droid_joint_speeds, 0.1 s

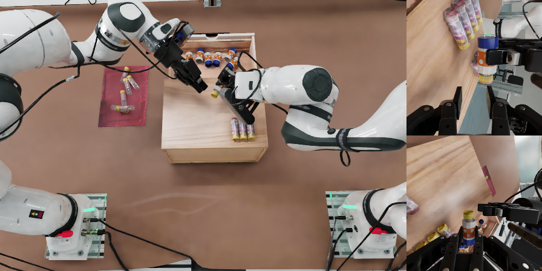R joints 34 -4 17 -142 -24 179 -67, 370 -19 288, 40 52 -75, 46 60 66, 28. L joints -10 20 -22 -109 -57 101 34, 366 49 286, -60 -67 -44, -26 -35 90, 35. Camera -50 27 1046, 32 2 -95, -1 -100 -3

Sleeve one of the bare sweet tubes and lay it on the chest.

[0.22, 0.31, -0.14, 0.88, 0.58, -1.55, -1.46, 1.00, 0.16, -0.44, 0.16, -0.28, 0.56, 0.06, 0.54, 0.60]
